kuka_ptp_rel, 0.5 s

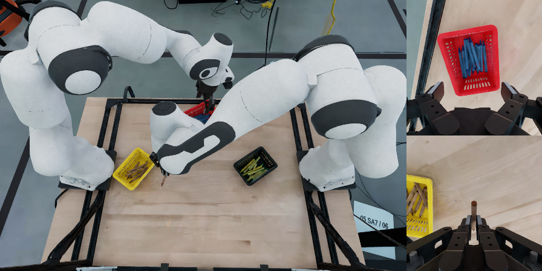R joints 2 26 -5 -116 32 144 44, -38 156 129, -27 11 -96, -40 -92 1, 7. L joints 21 20 12 -119 -5 124 -32, 263 18 141, -13 22 -97, -93 -36 4, 85. Camera -312 4 1016, 44 1 -90, 1 -100 -1

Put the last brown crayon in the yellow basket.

R: PTP_REL {A1 -2.77, A2 6.47, A3 0.43, A4 8.75, A5 4.23, A6 4.72, A7 0.78}
R: GRIP(0.3)
L: GRIP(84.9)
